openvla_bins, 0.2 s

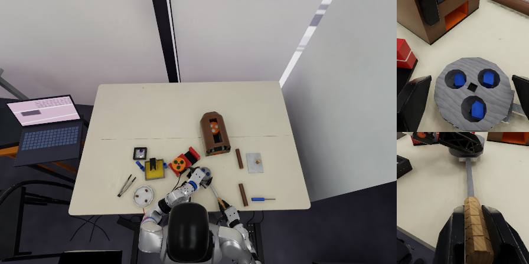R 111 342 982, -45 -60 66, 88 -43 21, 17. L 32 210 1041, 56 -40 72, 77 58 -28, 79. Camera 1069, 0 -43 -90

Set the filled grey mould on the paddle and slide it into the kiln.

128 128 128 128 128 128 0 121 126 108 128 127 128 255
